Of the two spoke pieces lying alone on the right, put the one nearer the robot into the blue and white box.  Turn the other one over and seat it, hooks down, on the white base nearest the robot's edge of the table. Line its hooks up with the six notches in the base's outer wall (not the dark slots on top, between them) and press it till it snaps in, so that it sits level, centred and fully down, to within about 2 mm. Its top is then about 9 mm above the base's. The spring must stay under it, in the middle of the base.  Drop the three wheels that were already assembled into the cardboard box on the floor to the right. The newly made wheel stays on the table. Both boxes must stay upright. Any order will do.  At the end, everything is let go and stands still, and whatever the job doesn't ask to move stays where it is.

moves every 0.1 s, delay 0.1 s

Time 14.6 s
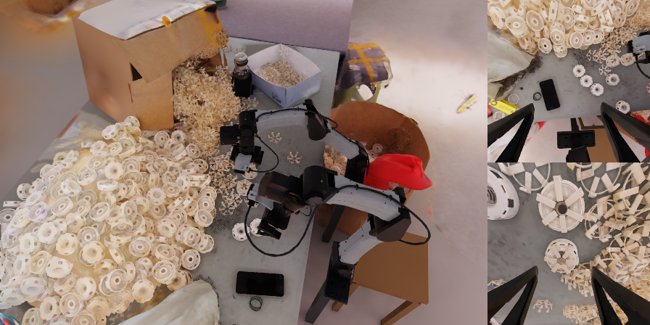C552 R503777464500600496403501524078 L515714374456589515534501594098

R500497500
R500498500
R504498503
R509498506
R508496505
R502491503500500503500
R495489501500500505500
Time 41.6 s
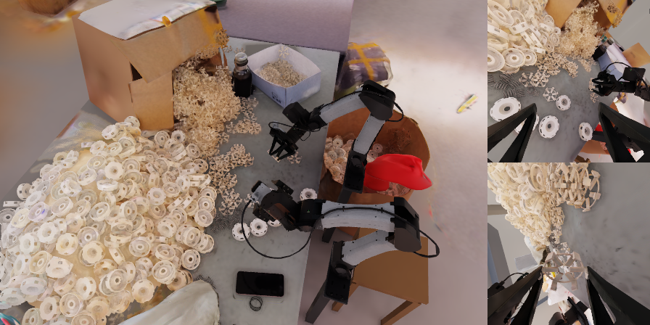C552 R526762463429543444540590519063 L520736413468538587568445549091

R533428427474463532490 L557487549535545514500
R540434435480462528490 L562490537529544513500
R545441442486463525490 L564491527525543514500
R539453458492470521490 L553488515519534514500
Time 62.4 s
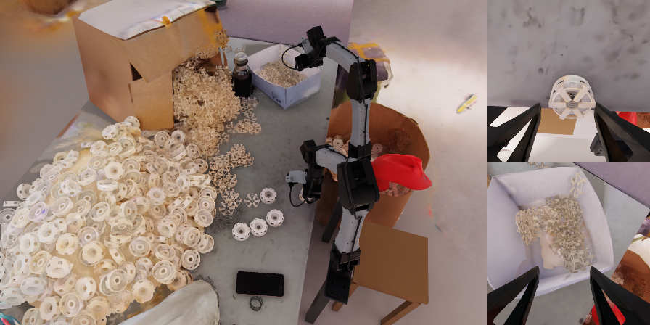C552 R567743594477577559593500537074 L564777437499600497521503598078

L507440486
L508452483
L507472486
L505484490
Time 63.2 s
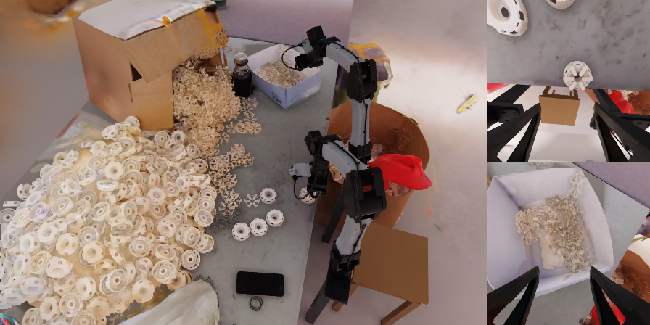C552 R567743594477577560593500537074 L566763432499600497521503598078

L501488502
L500491501
L500495500
hold
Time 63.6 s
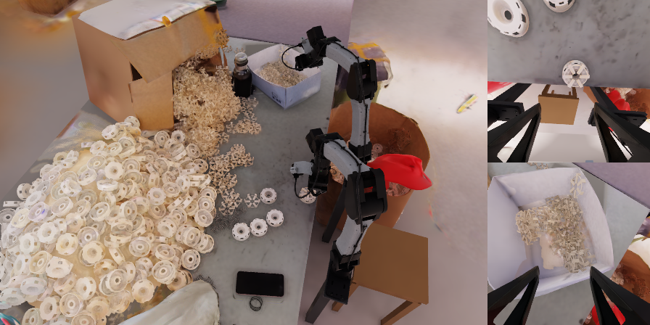C552 R567743594477577560593500537074 L566759432498600499521501598078

hold
hold
hold
hold
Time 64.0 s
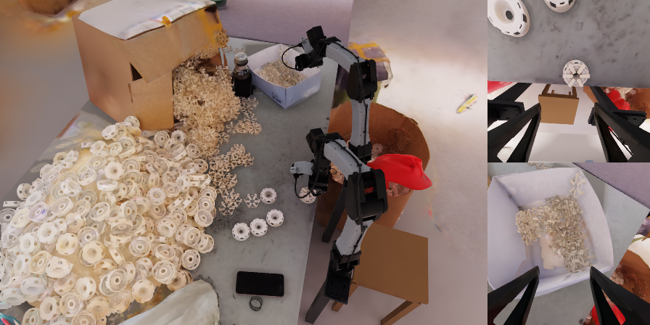C552 R567743594477577560593500537074 L566759432498600499520501598078

hold
hold
hold
hold
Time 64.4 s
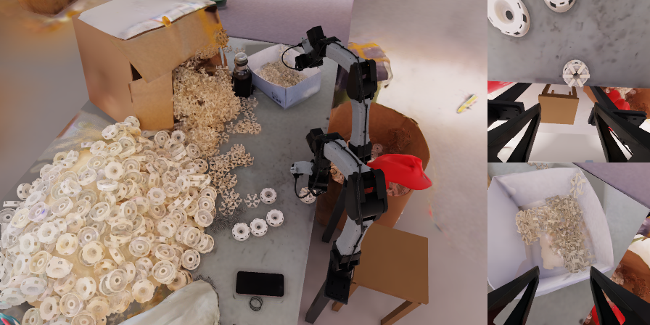C552 R567743594477577560593500537074 L566759432498600499520501598078

hold
hold
hold
hold
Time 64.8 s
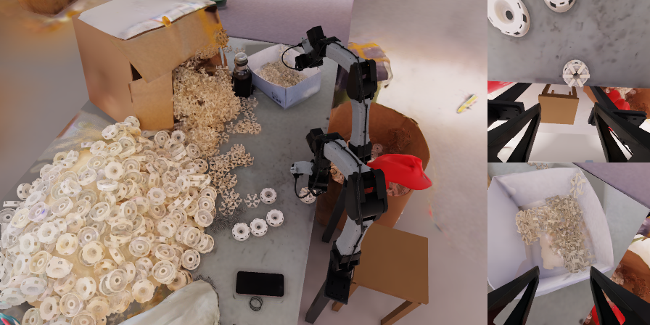C552 R567743594477577560593500537074 L566759432498600499520501598078

done
